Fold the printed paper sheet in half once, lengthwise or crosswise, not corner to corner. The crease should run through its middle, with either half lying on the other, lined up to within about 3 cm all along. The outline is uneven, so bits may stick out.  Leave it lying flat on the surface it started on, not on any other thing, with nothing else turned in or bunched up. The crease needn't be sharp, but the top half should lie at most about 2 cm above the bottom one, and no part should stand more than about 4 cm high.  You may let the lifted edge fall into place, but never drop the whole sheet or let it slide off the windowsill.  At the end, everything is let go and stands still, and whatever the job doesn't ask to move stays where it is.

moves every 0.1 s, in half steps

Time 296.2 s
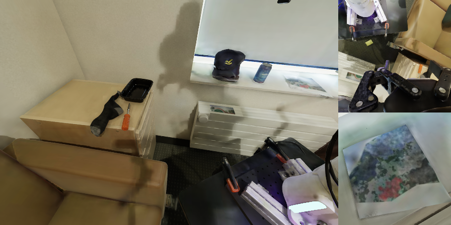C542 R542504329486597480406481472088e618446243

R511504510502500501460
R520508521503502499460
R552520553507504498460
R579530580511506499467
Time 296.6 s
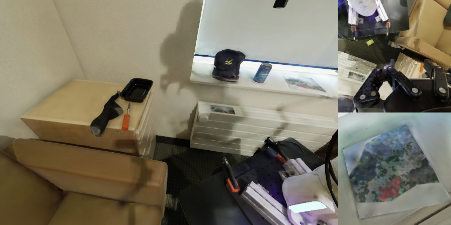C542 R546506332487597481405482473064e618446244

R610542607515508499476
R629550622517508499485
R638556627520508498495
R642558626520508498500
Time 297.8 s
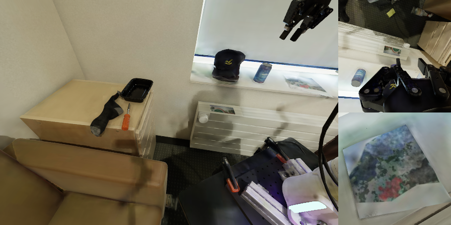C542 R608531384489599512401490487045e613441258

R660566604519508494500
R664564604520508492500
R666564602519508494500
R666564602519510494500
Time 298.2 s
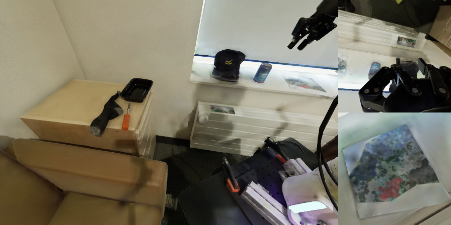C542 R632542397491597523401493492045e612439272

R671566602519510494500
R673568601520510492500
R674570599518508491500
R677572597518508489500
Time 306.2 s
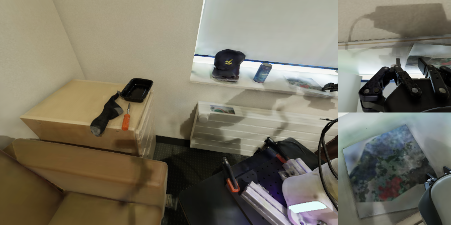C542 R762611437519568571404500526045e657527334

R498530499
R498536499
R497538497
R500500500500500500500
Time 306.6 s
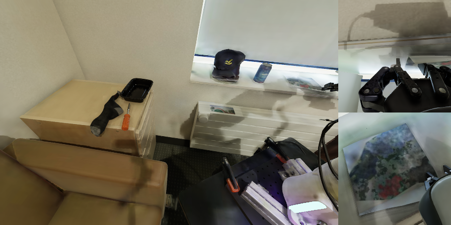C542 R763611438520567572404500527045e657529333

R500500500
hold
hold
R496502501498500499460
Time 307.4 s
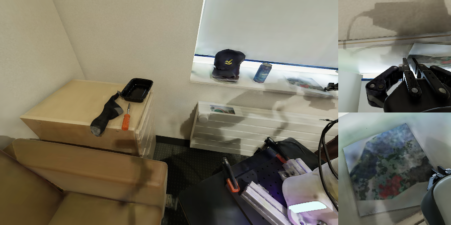C542 R763610438520566573404499527012e658529333

R497506497496500499485
R499506496496500499492
R499506497496500499492
R497506497496500499492
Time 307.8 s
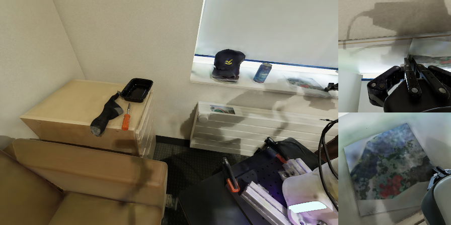C542 R763610438520566573404499527009e658529333

R497506497
R497506497
R497506497
R497506497
R497506497
R497498497492502498492
R499490497487504496492
R496468499487504494492
R492446498488506492492
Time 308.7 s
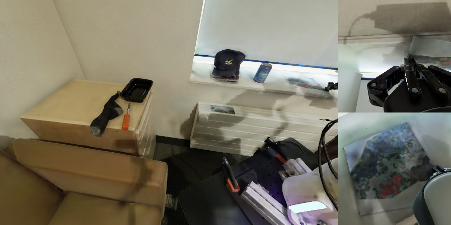C542 R763609439522567571404504527009e657528334

R484422497489506488492
R478404497490504486492
R464398495490502486492
R452398493490502486492
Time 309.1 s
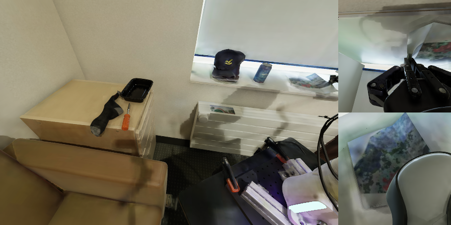C542 R762597442529567568405513527009e652517338

R440406491491502489492
R429414492490502491492
R418426494492502491492
R410432494492504491492
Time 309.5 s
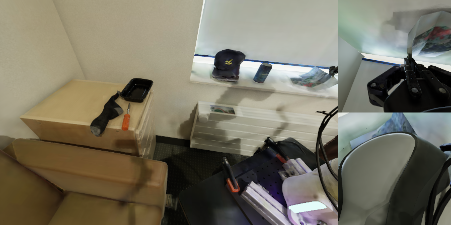C542 R754585445534567566406522527009e645503341

R403444496494504494492
R398454498496504494492
R395468500496502494492
R395478500497502495492
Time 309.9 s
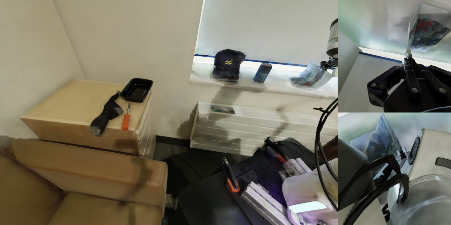C542 R740580449538566564408528527009e637494344

R398492498497502497492
R399502499497502497492
R405514501
R416520500
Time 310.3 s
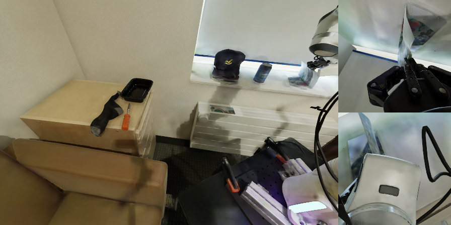C542 R726582452540566564408530526009e631490345

R440512497498502499492
R456514494
R468516494
R475518494
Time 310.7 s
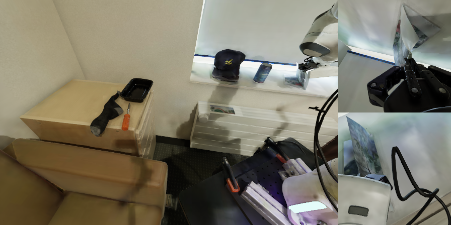C542 R717586453539566563408530525009e628491347

R484516493
R489516494
R496512494
R497512497
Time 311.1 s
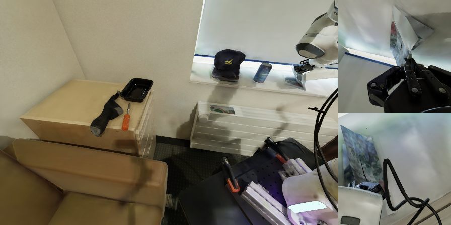C542 R714590453539567563408530525009e626492347

R498510499
R500506500
R501504503
R503502505
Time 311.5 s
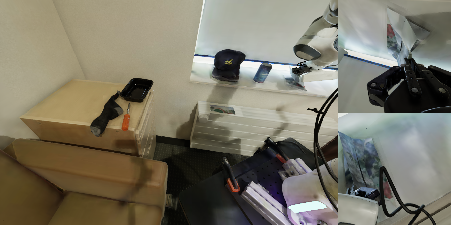C542 R713592452539567562408530525009e625493348

R504498506
R506494506
R511490506
R511488506
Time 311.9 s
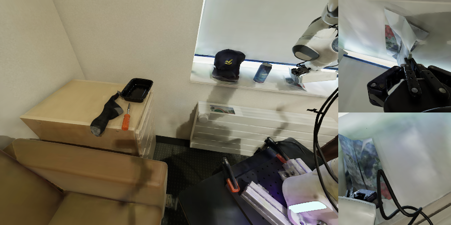C542 R712593452540568562408531525009e624493349

R511488506
R510488508
R510488508
R510490508
R510490508
R510490508
R510490508
R510490508
R508490507
R504494506
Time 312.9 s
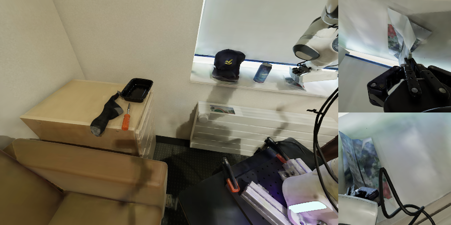C542 R713592452541567562409531527009e624493349

R503498505
hold
hold
hold
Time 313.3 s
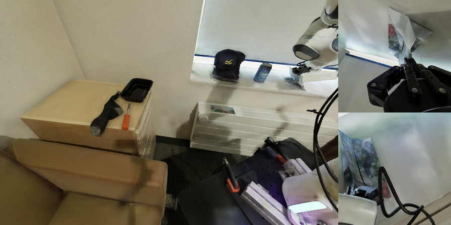C542 R713592453541566563409531527009e624494349

hold
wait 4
R498498499501500498540
R500498500501500498540
R498492499500500500540
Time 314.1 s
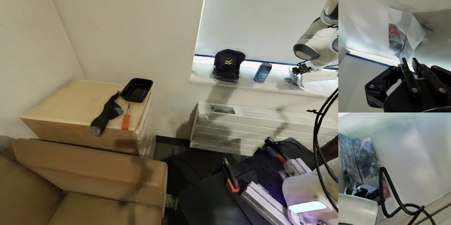C542 R714592453541566563409531527023e624494349

R499486497499500502540
R501468492501500504540
R501450485501500509540
R500424468504500514540
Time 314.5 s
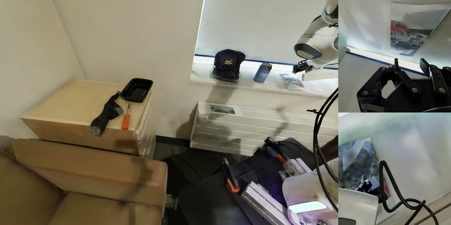C542 R714590454541566563409531527053e624493349

R494406448505500518536
R489400425503500522527
R480398412503498522519
R471412407503498522510
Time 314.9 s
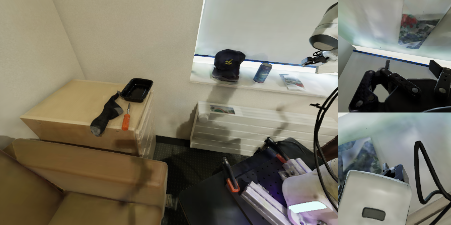C542 R720575447539566565408526529088e626480342

R463426408501496521500
R458446417500496519500
R456458427499496516500
R458472442499496515500
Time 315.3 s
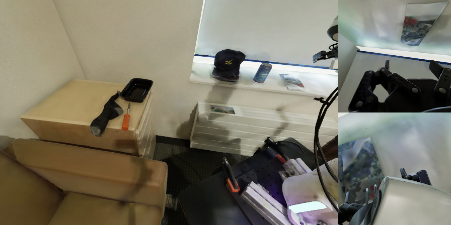C542 R720566438536567565407521530088e626469334

R460482455498494512500
R464490467499494510500
R468494475499496508500
R471496480499496508500
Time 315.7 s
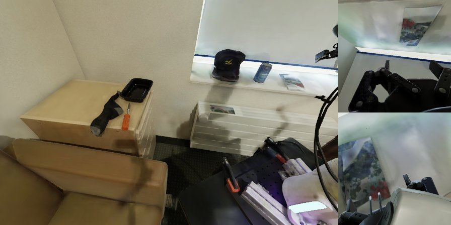C542 R718565435534567566406519529088e625466332

R473494485499496508500
R473494485500496506500
R475492486500498506500
R475492486500498506500
R475492486500498506500
R475492486500498506500
R475492486500498506500
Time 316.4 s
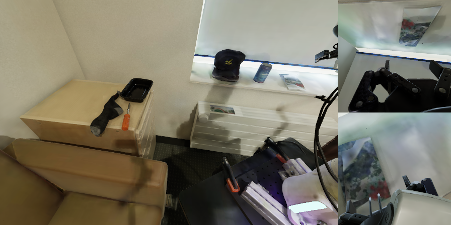C542 R718565435534568566406518529088e625466331

R475492486500498506500
R480492485
R485494487
R492498491
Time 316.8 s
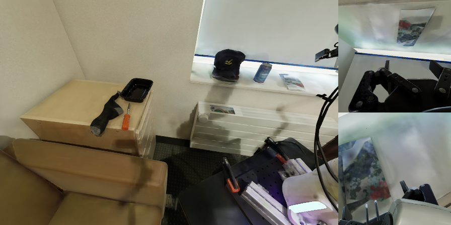C542 R715564433532568566406516528088e625463329

R497502497
R500504500
R501506503
R503506503
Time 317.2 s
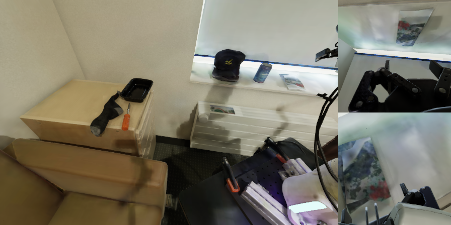C542 R715564432531568566405516528088e625463328

done
